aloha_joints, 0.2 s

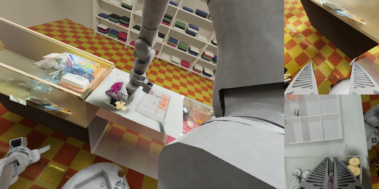R joints 77 6 163 -110 -38 5 -25, 439 -323 17, 0 0 -100, -56 83 0, 15. L joints 68 0 1 -101 1 54 0, 438 223 -246, 49 0 -87, -2 -100 -1, 119. Base. Head -34 52. Camera 59 -12 586, 50 -52 -70, -48 -83 27
[1.190, -0.002, 0.014, -1.770, 0.015, 0.943, -0.003, 0.99, 1.346, 0.103, 2.853, -1.912, -0.659, 0.081, -0.430, 0.13, 0.000, 0.000, 0.000, -0.589, 0.899]

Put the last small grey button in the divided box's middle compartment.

[1.190, -0.002, 0.014, -1.770, 0.015, 0.943, -0.003, 0.99, 1.366, 0.106, 2.853, -1.923, -0.659, 0.081, -0.441, 0.09, 0.000, 0.000, 0.000, -0.589, 0.899]
